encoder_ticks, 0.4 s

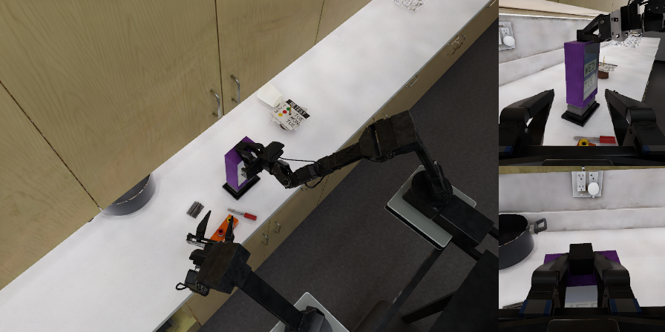R joints 46 35 10 62 -53 -39, 513 13 248, 98 -1 -18, -1 -100 0, 27. L joints 18 42 34 77 -94 -12, 404 213 196, 51 -86 11, -86 -51 0, 64. Camera 29 487 1264, 35 -37 -86, -71 -70 1
2569,2444,2164,2749,1446,1607,27,2257,2524,2431,2922,974,1906,64

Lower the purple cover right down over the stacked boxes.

2575,2451,2144,2786,1433,1581,16,2257,2524,2431,2922,974,1906,65
